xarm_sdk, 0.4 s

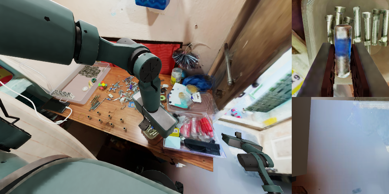R 598 -409 -308, 58 -2 -81, 0 -100 2, 86. L 391 72 76, 0 0 -100, 53 85 0, 9. Base. Head 20 55. Camera 257 19 467, 53 27 -80, 32 -94 -10
right.set_servo_cartesian([597.7, -408.5, -308.1, 178.8, -35.8, 0.4])
right.set_gripper_position(850)
left.set_servo_cartesian([391.1, 72.1, 76.0, -179.8, 0.2, 148.2])
left.set_gripper_position(92)
base.move(0.0, 0.0, 0.0)
head.move(20.0, 55.0)

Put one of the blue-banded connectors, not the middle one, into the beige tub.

right.set_servo_cartesian([597.8, -408.6, -308.0, 178.9, -35.8, 0.4])
left.set_servo_cartesian([391.6, 72.9, 55.5, -180.0, 0.4, 148.2])
left.set_gripper_position(0)
